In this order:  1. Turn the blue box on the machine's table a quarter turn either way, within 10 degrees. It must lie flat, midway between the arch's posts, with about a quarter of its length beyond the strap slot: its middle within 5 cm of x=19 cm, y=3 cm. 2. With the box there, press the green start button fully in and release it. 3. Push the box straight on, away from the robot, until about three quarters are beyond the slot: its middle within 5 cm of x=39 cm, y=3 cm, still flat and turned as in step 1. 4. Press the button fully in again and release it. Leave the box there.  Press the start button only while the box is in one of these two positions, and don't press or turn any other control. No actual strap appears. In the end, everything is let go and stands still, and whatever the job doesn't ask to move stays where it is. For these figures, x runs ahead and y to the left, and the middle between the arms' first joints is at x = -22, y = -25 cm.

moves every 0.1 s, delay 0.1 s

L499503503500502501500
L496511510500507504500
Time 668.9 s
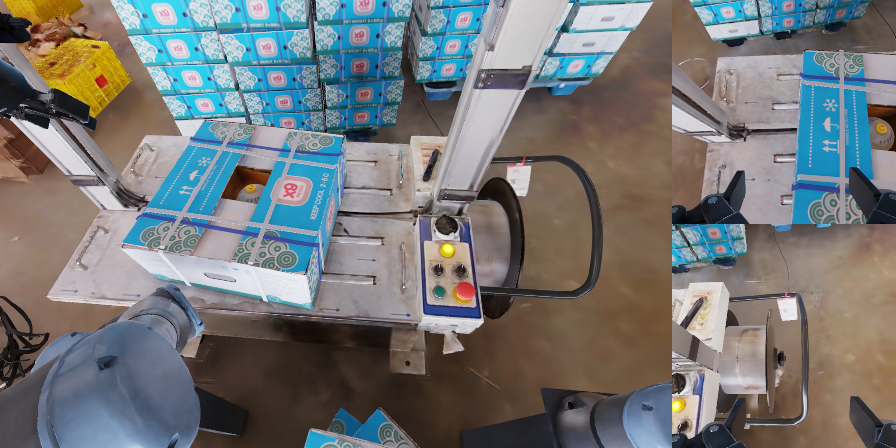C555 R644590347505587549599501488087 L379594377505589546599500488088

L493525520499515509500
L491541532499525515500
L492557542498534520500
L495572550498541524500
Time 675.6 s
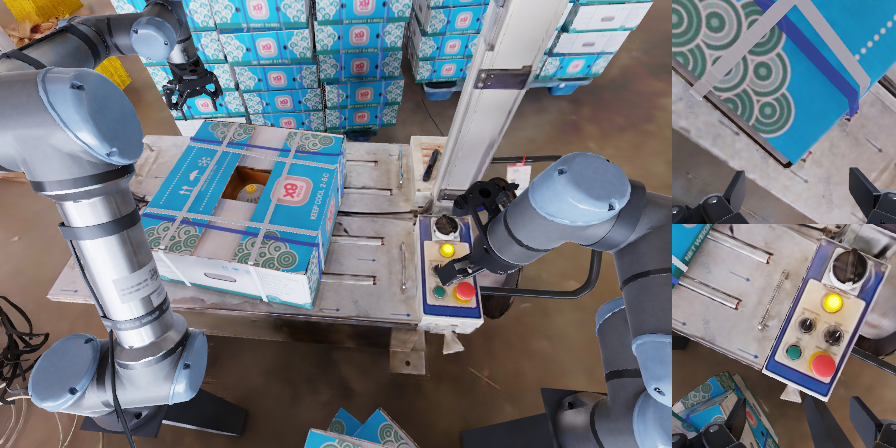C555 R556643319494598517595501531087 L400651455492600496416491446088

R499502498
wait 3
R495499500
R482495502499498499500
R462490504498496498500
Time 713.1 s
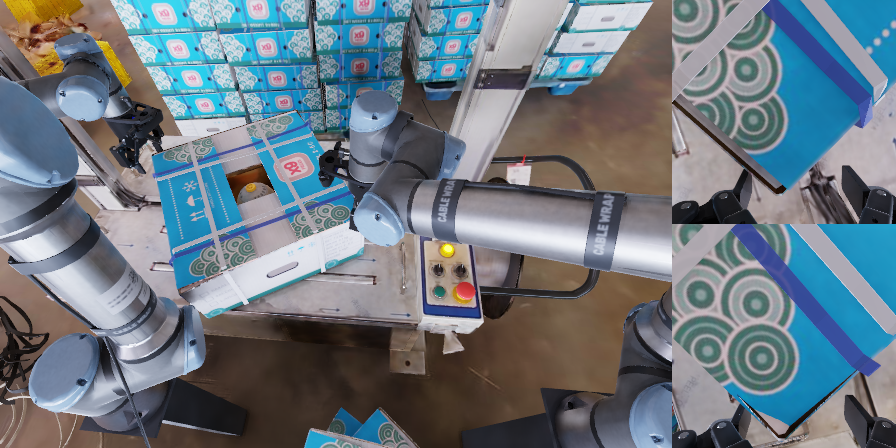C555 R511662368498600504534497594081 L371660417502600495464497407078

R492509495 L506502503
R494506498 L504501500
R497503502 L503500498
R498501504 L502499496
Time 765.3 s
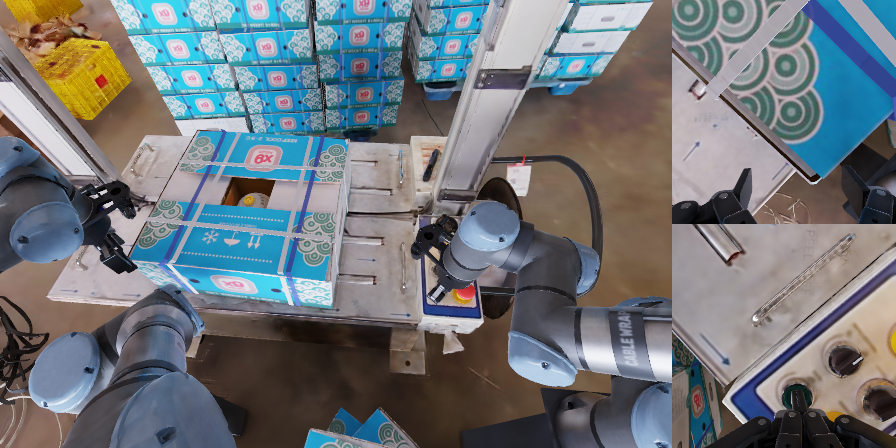C555 R554681328500600509572493569000 L380657343501600505560503420078

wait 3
R501502500
R501502500
R501502500
R501502500
R501502500
R501502500
R501502500
R501502500
R501502500
R501502499
R501502499
R501502499
R501502500
R501502500
R501496499
R501490498
R501488498
R499483498
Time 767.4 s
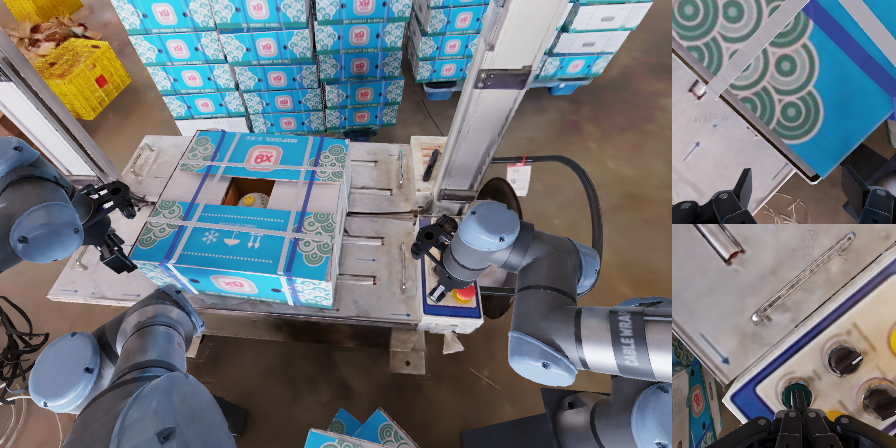C555 R555681327501600509572493569000 L380657343501600505560503420078

R499480499
R499481499
R499480499501500500540
R499478498501500500540
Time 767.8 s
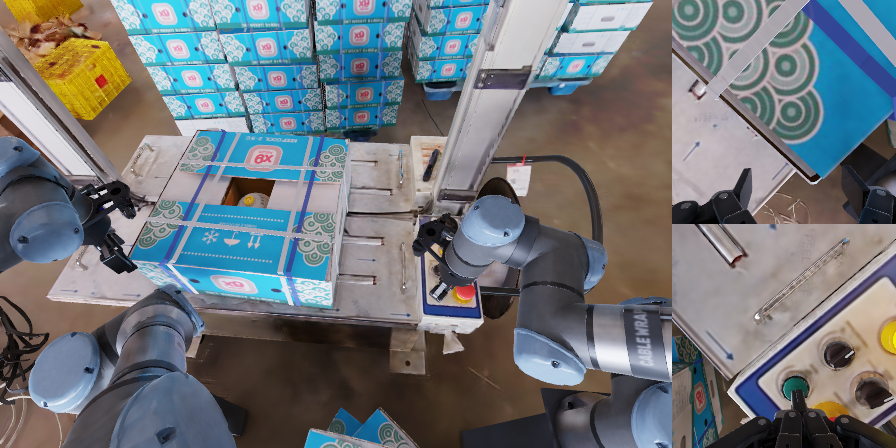C555 R555677327501600509572493569000 L380657343501600505560503420078

R499483499500500500540
R499487499500500500540
R499492500500500500540
R499495500500500500540
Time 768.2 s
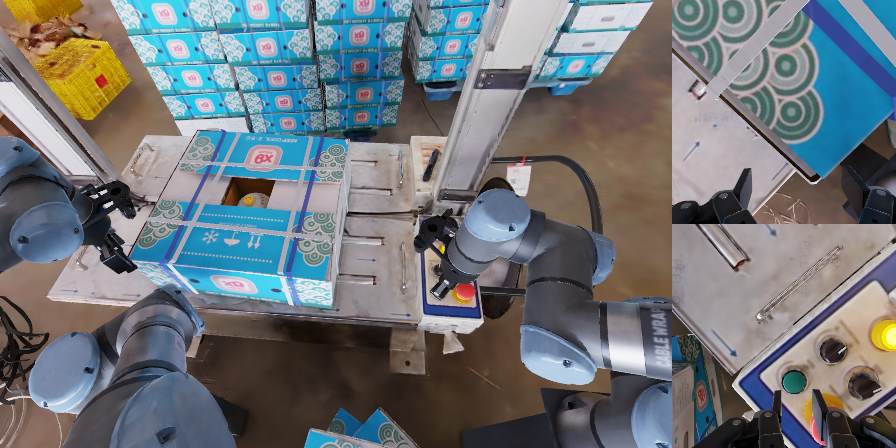C555 R555673327501600509572493569035 L380657343501600505560503420078

R499497500500500500540
R499498500500500500540
R499499500500500500526
R498499500500500500511
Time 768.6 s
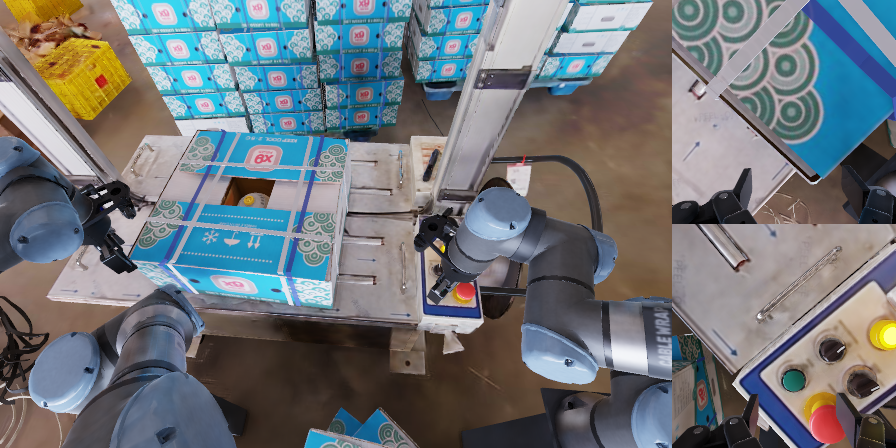C555 R555672327501600509572493569074 L380657343501600505560503420078

hold
hold
hold
hold
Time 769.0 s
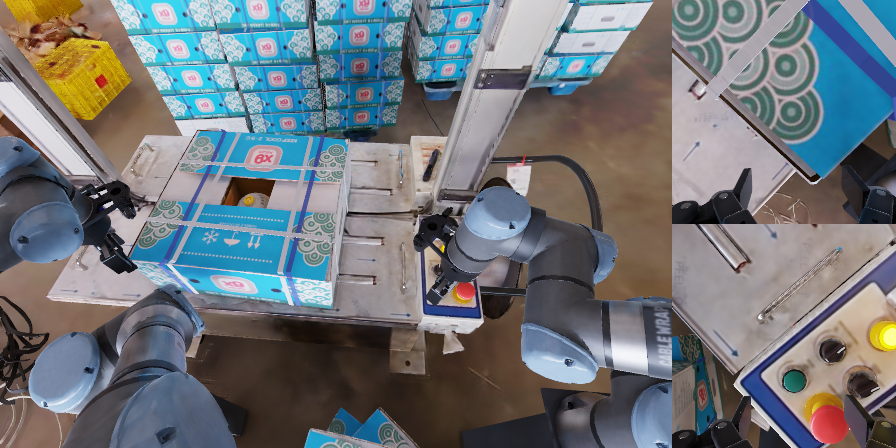C555 R554672327501600509572493569080 L380657343501600505560503420078

R492497500
R472489501500502500500
R443478501499504501500
R411467498498506501500
R384459494498508501500
R404467493498506501500
